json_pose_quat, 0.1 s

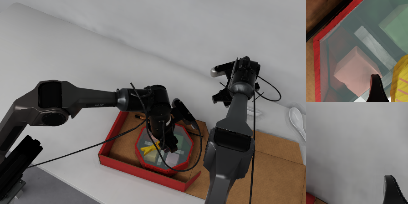R 526 -203 83, 25 8 -97, 68 -73 11, 32. L 304 -70 61, 9 -5 -99, -57 -82 -1, 47. Camera -201 -297 984, 54 28 -79, 46 -89 0
{"right": {"position": [0.526, -0.203, 0.083], "rotation": [0.009, 0.920, 0.370, 0.131], "gripper": 0.032}, "left": {"position": [0.304, -0.070, 0.061], "rotation": [0.013, 0.953, -0.299, 0.049], "gripper": 0.047}}

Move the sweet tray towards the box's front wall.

{"right": {"position": [0.551, -0.206, 0.082], "rotation": [0.045, 0.893, 0.420, 0.156]}, "left": {"gripper": 0.046}}
